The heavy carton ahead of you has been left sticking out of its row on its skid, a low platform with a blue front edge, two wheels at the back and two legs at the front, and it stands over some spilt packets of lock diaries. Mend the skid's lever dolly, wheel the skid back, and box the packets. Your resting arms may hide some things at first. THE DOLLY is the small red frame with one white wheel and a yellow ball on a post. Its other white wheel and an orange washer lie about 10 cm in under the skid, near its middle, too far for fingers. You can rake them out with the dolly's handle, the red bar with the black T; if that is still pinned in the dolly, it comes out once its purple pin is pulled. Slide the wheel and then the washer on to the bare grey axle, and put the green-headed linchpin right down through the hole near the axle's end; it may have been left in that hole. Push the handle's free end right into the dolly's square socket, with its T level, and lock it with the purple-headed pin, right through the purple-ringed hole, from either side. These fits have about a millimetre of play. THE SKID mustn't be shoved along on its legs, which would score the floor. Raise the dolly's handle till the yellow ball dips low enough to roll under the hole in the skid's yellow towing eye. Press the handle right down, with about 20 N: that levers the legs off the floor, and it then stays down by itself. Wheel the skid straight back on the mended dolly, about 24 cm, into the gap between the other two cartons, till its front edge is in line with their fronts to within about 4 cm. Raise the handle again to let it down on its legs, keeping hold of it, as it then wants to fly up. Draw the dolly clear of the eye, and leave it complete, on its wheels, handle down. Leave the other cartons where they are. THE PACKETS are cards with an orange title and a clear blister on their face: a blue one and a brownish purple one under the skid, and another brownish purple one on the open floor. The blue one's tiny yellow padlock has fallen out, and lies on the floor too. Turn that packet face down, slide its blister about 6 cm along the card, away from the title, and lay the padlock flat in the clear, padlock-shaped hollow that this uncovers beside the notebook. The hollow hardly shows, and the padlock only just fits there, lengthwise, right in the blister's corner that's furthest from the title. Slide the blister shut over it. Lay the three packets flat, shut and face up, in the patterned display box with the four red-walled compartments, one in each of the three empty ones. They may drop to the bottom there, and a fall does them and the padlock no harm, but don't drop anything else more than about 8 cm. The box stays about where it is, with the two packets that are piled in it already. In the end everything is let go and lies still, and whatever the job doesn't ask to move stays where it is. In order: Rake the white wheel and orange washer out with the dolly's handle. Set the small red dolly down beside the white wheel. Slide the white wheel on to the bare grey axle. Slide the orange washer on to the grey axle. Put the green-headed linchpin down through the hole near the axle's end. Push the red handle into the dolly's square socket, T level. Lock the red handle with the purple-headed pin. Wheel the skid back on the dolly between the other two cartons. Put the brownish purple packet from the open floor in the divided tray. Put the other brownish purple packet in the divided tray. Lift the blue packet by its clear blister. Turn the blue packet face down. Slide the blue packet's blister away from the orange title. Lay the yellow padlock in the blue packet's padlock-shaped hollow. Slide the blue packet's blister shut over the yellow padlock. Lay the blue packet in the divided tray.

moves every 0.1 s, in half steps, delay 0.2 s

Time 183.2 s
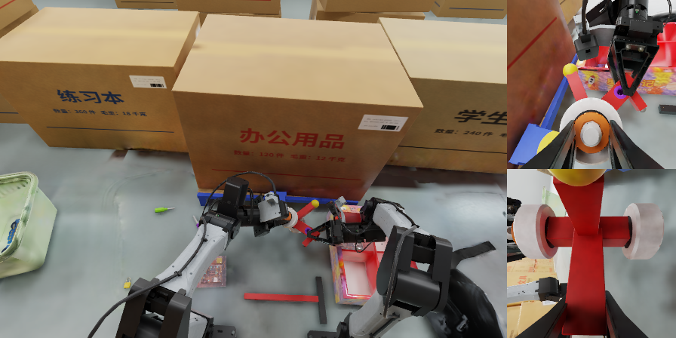C552 R543680328408537512539589524028 L526665335589542520513520403037

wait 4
L487500483492504505500
L474500466486508507500
L459474455486506505500
L449448449486502503500
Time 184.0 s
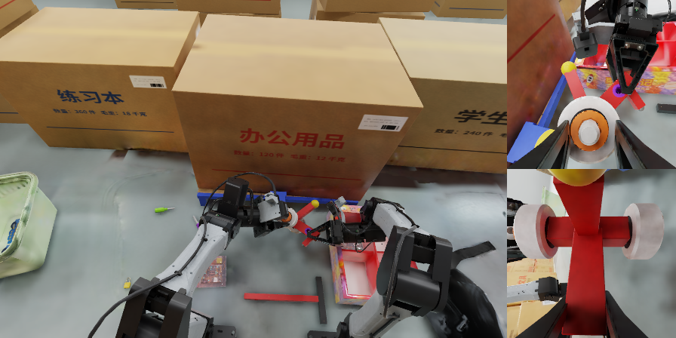C552 R543680328408538512539589524028 L525666334588543519512517402042

R500496502 L461442452492502499500
R500496502 L476430445496500496500
L488432437494498498500
R500496502 L491426428492494499500
